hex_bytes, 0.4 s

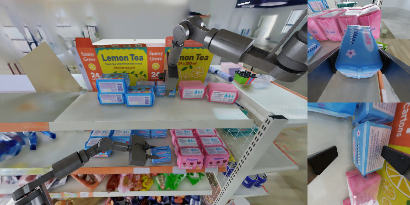R 68 314 637, -8 89 46, 0 -46 89, 94. L 21 672 467, 89 44 14, 13 5 -99, 54. Base. Head 0 33. Camera 733, 0 55 84, 100 0 0

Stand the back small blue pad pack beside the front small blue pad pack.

8087D18417E980C7E4000800800800800800800781800800800800800
